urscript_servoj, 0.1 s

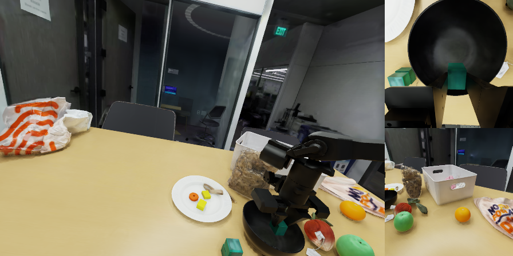R joints 37 111 91 -70 0 40, 292 221 96, 1 0 -100, -5 -100 0, 21. Camera 7 562 431, 93 -16 -32, -11 -98 19
servoj([0.6447, 1.9326, 1.5911, -1.2191, 0.0000, 0.6906])
rq_move(191)

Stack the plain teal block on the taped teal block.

servoj([0.7886, 2.0115, 1.8407, -1.3825, 0.0009, 0.8339])
rq_move(255)
